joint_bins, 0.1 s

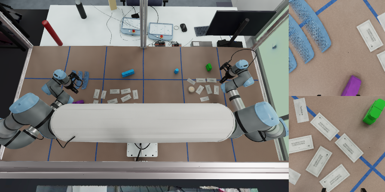R joints 80 -91 94 -77 133 -22, 512 -726 169, 6 3 -100, 65 -76 2, 58. L joints -62 -80 -113 -103 -127 -1, 412 602 165, 0 3 -100, -62 -79 -2, 58. Camera -160 4 1564, 35 -1 -94, -1 -100 1

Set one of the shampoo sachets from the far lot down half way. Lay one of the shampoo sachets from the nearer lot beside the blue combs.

125 133 118 134 128 116 168 140 121 130 127 135 129 170
